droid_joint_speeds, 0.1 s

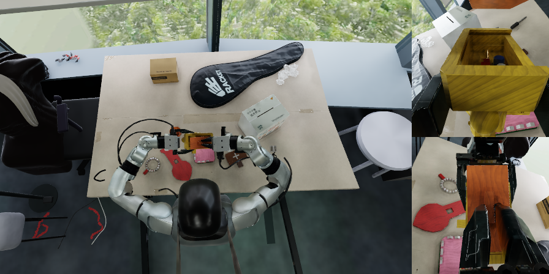R joints -59 -62 10 -27 50 41 52, 257 -20 255, 17 90 -39, 93 -2 38, 8. L joints -61 69 -41 -5 -53 1 -54, 284 29 202, 8 -95 -29, -93 4 -37, 62. Camera 3 -15 1039, 33 -2 -94, -6 -100 0

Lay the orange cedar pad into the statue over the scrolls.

[0.05, 0.09, 0.11, 0.01, -0.12, -0.08, -0.05, 1.00, 0.00, 0.00, 0.00, 0.00, 0.00, 0.00, 0.00, 0.74]
